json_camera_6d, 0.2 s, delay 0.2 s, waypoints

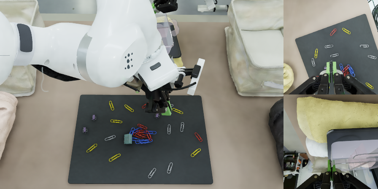R 27 -241 846, -64 52 56, 13 80 -59, 3. L 62 37 725, 32 62 72, -32 78 -54, 7. Camera 701, 1 -57 -82
{"right": {"position": [0.027, -0.241, 0.846], "rotation": [0.757, 0.309, 0.576, 0.126, 0.796, -0.592], "gripper": 0.003}, "left": {"position": [0.062, 0.037, 0.725], "rotation": [0.893, 0.054, -0.446, -0.316, 0.782, -0.537], "gripper": 0.007}}

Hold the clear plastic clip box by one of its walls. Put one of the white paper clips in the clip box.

{"right": {"position": [0.027, -0.241, 0.846], "rotation": [0.757, 0.312, 0.575, 0.124, 0.794, -0.594], "gripper": 0.000}, "left": {"position": [0.026, -0.069, 0.717], "rotation": [0.930, -0.048, -0.364, -0.177, 0.809, -0.560], "gripper": 0.000}}
